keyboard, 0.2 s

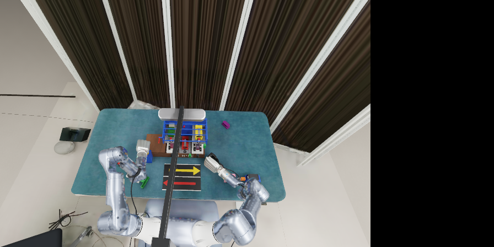R 193 1211 558, 24 71 67, -94 0 34, 11, tips -18 100 100, -38 112 129, -34 77 77, -48 82 64, -65 80 58. L -255 1163 563, 0 100 -1, 3 1 100, 12, tips -6 103 109, 12 111 144, 13 82 72, 32 78 72, 49 80 66. Camera 1273, 0 82 57, 100 0 0

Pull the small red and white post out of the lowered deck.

R> d7 f6 w4 e1 x11 L> x12
